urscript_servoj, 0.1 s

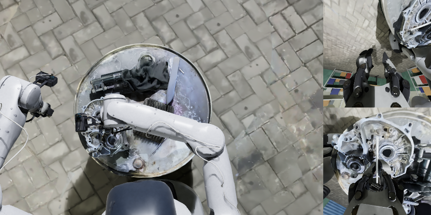R joints 7 -92 -2 -67 -2 -19 72, 411 152 86, 0 31 -95, 100 1 1, 6. L joints -54 -49 56 -80 -36 -8 -81, 446 350 191, -8 4 -100, -43 -90 -1, 25. Camera 231 -64 1331, 17 -1 -98, -8 -100 0
servoj([0.1290, -1.6130, -0.0268, -1.1773, -0.0351, -0.3340, 1.2525]) # right
rq_move(243) # right
servoj([-0.9387, -0.8511, 0.9705, -1.3908, -0.6310, -0.1468, -1.4174]) # left
rq_move(203) # left

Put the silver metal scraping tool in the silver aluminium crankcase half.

servoj([0.1129, -1.6166, -0.0398, -1.1739, -0.0504, -0.3335, 1.2368]) # right
rq_move(255) # right
servoj([-0.9447, -0.8512, 0.9780, -1.3923, -0.6370, -0.1473, -1.4149]) # left
rq_move(204) # left
